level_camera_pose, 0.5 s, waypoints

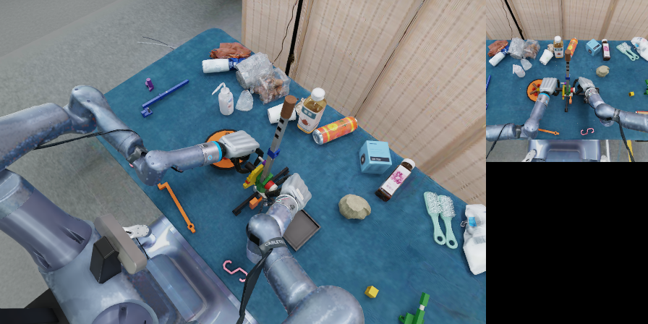R 86 759 310, -60 69 42, 72 22 66, 29, tips -8 95 117, -22 122 143, -24 79 88, -41 80 80, -57 82 66. L 25 760 375, 36 86 -36, 76 -4 64, 21, tips -1 98 117, 19 118 148, 19 78 80, 37 82 73, 54 83 64. Camera 850, 0 89 46, 100 0 0
R522690327440569542572522566029t500500500i500500500m500500500r500500500l500500500 L506690344536586464576496564021t500500500i500500500m500500500r500500500l500500500

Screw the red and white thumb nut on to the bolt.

R522690327426560529564551558000i500501500 L506690344536586464576496564000
